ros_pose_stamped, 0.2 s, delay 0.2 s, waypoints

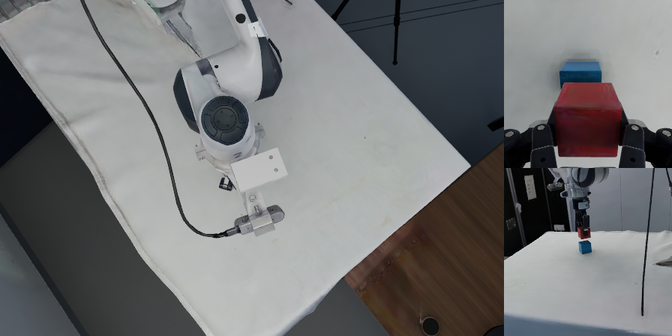R 565 -166 97, 0 0 -100, 58 -82 0, 51. Camera 724 -242 934, -15 12 -98, 63 78 0
pose: {position: {x: 0.5651, y: -0.1656, z: 0.0968}, orientation: {x: -0.953, y: -0.303, z: 0.001, w: 0.001}}
gripper: {position: 0.0507}

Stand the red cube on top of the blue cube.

pose: {position: {x: 0.5643, y: -0.1570, z: 0.0936}, orientation: {x: -0.954, y: -0.300, z: 0.001, w: -0.001}}
gripper: {position: 0.0103}
